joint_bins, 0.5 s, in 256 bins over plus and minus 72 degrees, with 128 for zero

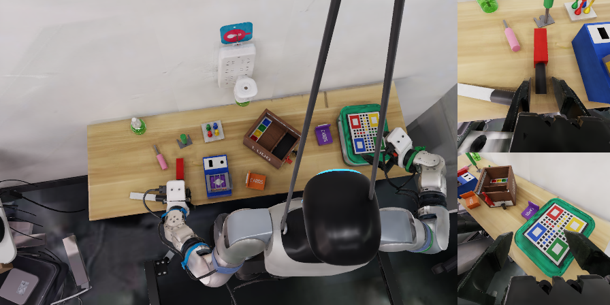R joints 0 -45 -4 13 15 10 60, 254 -229 125, 50 62 -61, 75 -66 -5, 80. L joints 19 22 22 26 -13 -3 -32, 150 316 22, 74 0 -67, 1 -100 2, 32. Camera -71 178 1220, 27 0 -96, 0 -100 0

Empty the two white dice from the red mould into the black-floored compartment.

128 128 128 128 128 128 128 255 124 128 127 135 129 125 128 98
